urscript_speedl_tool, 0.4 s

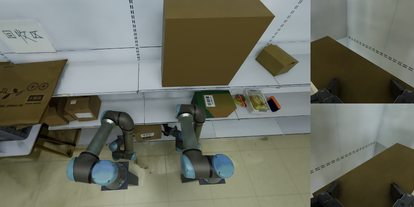R 51 1380 568, -62 58 53, 10 73 -68, 88. L -241 1379 521, 47 55 69, -11 -74 66, 88. Camera 1757, -1 85 53, 100 1 0

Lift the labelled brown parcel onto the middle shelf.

speedl(in_tool([0.040, -0.013, -0.040, -0.02, -0.04, -0.01]), a=5) # right
rq_move(0) # right
speedl(in_tool([-0.057, 0.007, 0.016, 0.00, 0.00, -0.02]), a=5) # left
rq_move(0) # left
